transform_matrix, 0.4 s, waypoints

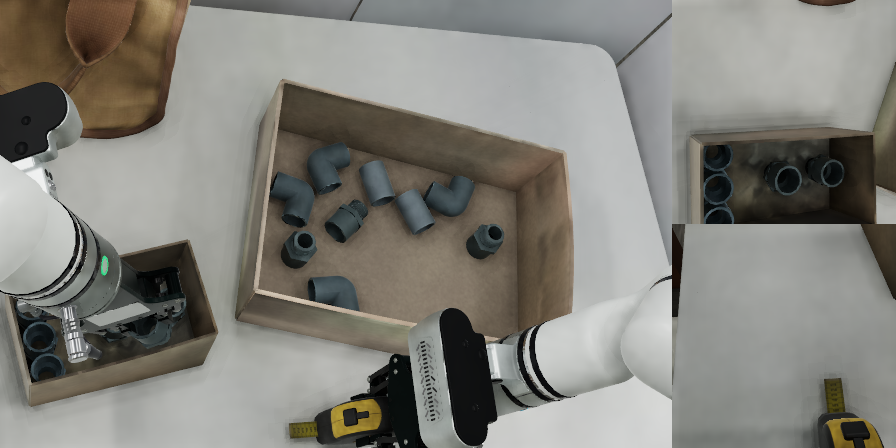R 261 -113 45, 1 35 -94, 100 -1 1, 32. L 337 97 144, 7 -40 -92, 15 -90 40, 24. Camera 127 190 855, 35 -32 -88, -13 -95 29
right matrix: 0.004 1.000 0.009 0.261 0.936 -0.007 0.352 -0.113 0.352 0.007 -0.936 0.045; gripper: 0.032
left matrix: 0.986 0.149 0.070 0.337 0.164 -0.904 -0.395 0.097 0.005 0.401 -0.916 0.144; gripper: 0.024

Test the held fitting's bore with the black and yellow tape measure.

right matrix: 0.006 1.000 0.009 0.261 0.939 -0.008 0.345 -0.116 0.345 0.006 -0.939 0.043; gripper: 0.000
left matrix: 0.979 0.197 0.053 0.383 0.197 -0.980 0.014 0.136 0.055 -0.003 -0.998 0.140; gripper: 0.000
